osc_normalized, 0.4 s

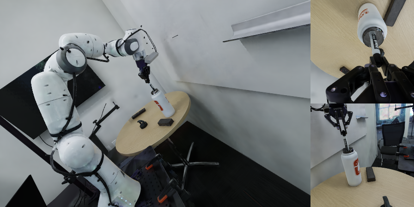R 467 -463 319, 26 24 -93, -65 76 1, 18. Camera -626 -282 546, 93 -11 -34, -30 -78 -56

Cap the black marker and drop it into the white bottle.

[-0.003, 0.001, -0.256, 0.000, 0.000, 0.000, 0.99]
